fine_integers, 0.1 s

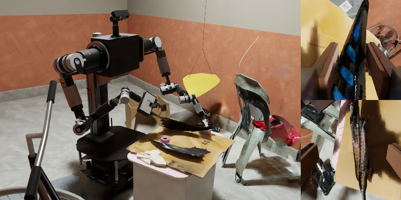R 408 -38 168, 57 59 -58, 12 -75 -65, 63. L 696 71 97, 67 -65 -36, -15 -59 79, 25. Camera 1332 -1541 902, -53 78 -34, 83 56 0
40763,-3846,16834,-22957,1300,-7777,6350,69558,7065,9743,20281,2549,8850,2541

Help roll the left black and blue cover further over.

40760,-3853,17120,-22748,1539,-7663,6147,69519,7247,9818,19540,2636,8760,0
